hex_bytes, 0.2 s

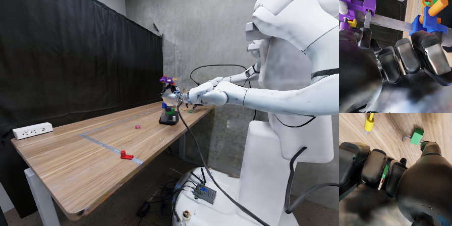R 195 241 1107, -18 98 -3, 98 18 -13, 40, tips -25 -136 245, -23 -187 246, -5 -143 145, 21 -137 143, 37 -147 131. L -20 45 758, -15 -39 91, -61 76 23, 14, tips -40 155 227, -40 181 227, -20 155 132, 0 156 130, 15 166 116. Camera 294, 0 26 97, 100 0 0

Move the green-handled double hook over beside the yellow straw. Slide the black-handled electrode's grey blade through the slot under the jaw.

7EB80C7F98517889BE9F28067F37FD8008008008008008008008008008008008007F980A7FB7F87F9802FFF800800800800800800800800800800800800800800800
